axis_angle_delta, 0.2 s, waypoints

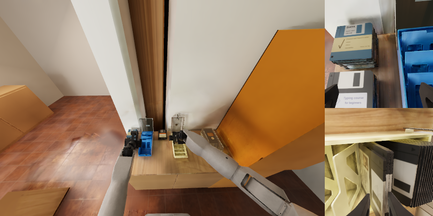R 628 -105 108, 38 3 -93, 93 3 38, 20. L 602 300 145, 79 8 -61, 0 -99 -14, 89. Base. Camera 156 59 883, 77 -1 -64, -1 -100 0

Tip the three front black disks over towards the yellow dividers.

right position: -1.0 -0.2 -0.5; rotation: -0.02 -1.00 -0.02 4.5; gripper: 1.9
left position: 0.0 0.0 0.0; rotation: -0.61 0.78 0.14 0.1; gripper: 8.9
base: 0.0 0.0 0.0
